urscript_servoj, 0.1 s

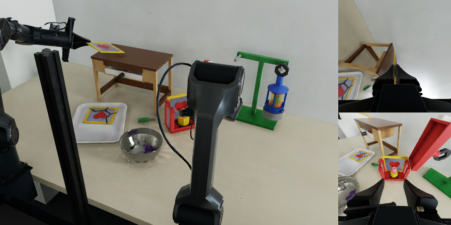R joints 10 101 -49 -77 -35 52, 407 -130 135, 58 62 -53, 73 -69 -1, 49. L joints 29 105 -73 -87 54 23, 489 362 251, 83 -46 -32, 26 -18 95, 4. Camera -442 -448 706, 75 37 -54, 44 -90 0
servoj([0.1738, 1.7546, -0.8580, -1.3451, -0.6177, 0.8989]) # right
rq_move(129) # right
servoj([0.5052, 1.8377, -1.2786, -1.5261, 0.9451, 0.3987]) # left
rq_move(245) # left

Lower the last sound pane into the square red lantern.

rq_move(127) # right
servoj([0.5101, 1.8120, -1.3138, -1.4899, 0.9568, 0.3125]) # left
rq_move(255) # left
